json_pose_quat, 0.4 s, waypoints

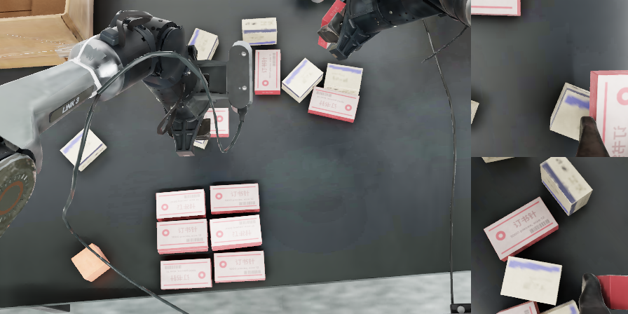R 431 -124 98, 30 43 -85, 81 -58 -1, 38. L 304 66 73, -1 -16 -99, -100 3 0, 38. Camera -3 -1 853, 31 3 -95, -3 -100 -4
{"right": {"position": [0.431, -0.124, 0.098], "rotation": [0.130, -0.857, -0.437, -0.240], "gripper": 0.038}, "left": {"position": [0.304, 0.066, 0.073], "rotation": [0.058, 0.693, -0.716, 0.055], "gripper": 0.038}}

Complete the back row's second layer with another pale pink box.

{"right": {"position": [0.376, -0.173, 0.098], "rotation": [0.015, -0.847, -0.523, -0.098], "gripper": 0.031}, "left": {"gripper": 0.030}}
